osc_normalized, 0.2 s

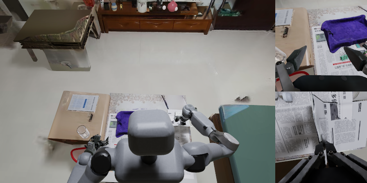R 421 -336 113, 5 0 -100, 100 -6 5, 8. L 294 339 216, 77 -21 -60, -26 -97 0, 88. Camera -180 34 1570, 55 1 -83, -1 -100 -2

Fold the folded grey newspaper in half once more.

[-0.001, 0.001, 0.003, 0.000, 0.000, 0.000, 1.00, 0.000, 0.000, 0.000, 0.000, 0.000, 0.000, -1.00]
